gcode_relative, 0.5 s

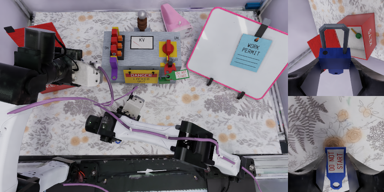R 175 93 39, 41 -21 -88, -49 -87 -2, 33. L 320 257 328, 56 -16 -82, -81 12 -57, 42. Camera 22 27 893, 31 -1 -95, -3 -100 0

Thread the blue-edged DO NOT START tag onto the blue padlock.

T1 G91 G1 X-0.3 Y-0.4 Z-0.8 A0.1 B0.0 C0.2 S22.5
T2 G91 G1 X0.0 Y-0.2 Z-0.3 A0.0 B0.0 C0.0 S30.1
